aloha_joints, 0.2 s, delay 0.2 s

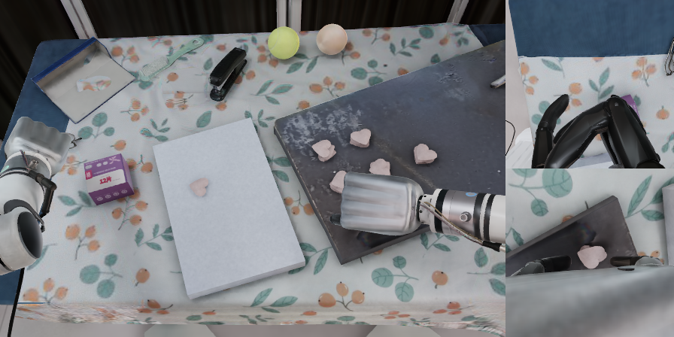R joints 34 -76 20 -94 -143 25 -13, 330 -97 55, 13 2 -99, 9 100 3, 45, tips -14 92 126, -24 130 141, -27 82 85, -45 82 84, -55 84 61. L joints -74 -69 29 -117 3 74 50, 371 417 105, -13 11 -99, 99 -2 -13, 54, tips 32 86 125, 48 131 135, 39 81 78, 58 80 75, 65 81 52. Camera 21 16 740, 50 8 -86, 4 -100 -7
[-1.294, -1.204, 0.511, -2.038, 0.051, 1.299, 0.870, 0.57, 0.032, 0.086, 0.125, 0.048, 0.131, 0.135, 0.039, 0.081, 0.078, 0.058, 0.080, 0.075, 0.065, 0.081, 0.052, 0.593, -1.328, 0.356, -1.645, -2.490, 0.439, -0.225, 0.46, -0.014, 0.092, 0.126, -0.024, 0.130, 0.141, -0.027, 0.082, 0.085, -0.045, 0.082, 0.084, -0.055, 0.084, 0.061]

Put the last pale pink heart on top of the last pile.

[-1.294, -1.204, 0.511, -2.038, 0.051, 1.299, 0.870, 0.58, 0.031, 0.087, 0.124, 0.048, 0.131, 0.135, 0.039, 0.081, 0.078, 0.058, 0.080, 0.075, 0.065, 0.081, 0.053, 0.642, -1.305, 0.402, -1.714, -2.456, 0.361, -0.211, 0.54, -0.014, 0.092, 0.126, -0.024, 0.129, 0.141, -0.027, 0.082, 0.085, -0.045, 0.082, 0.084, -0.055, 0.084, 0.062]
